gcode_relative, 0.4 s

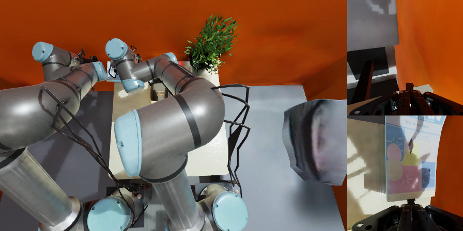R 637 126 26, 30 -17 -94, 96 4 29, 0. L 636 321 19, 24 -44 -87, 96 -4 28, 0. Camera 109 -3 871, 31 -3 -95, -4 -100 2

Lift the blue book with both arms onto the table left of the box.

T1 G91 G1 X0.1 Y-5.3 Z1.3 A0.0 B0.0 C0.0 S0.0
T2 G91 G1 X-0.5 Y6.4 Z1.3 A0.0 B0.0 C0.0 S0.2
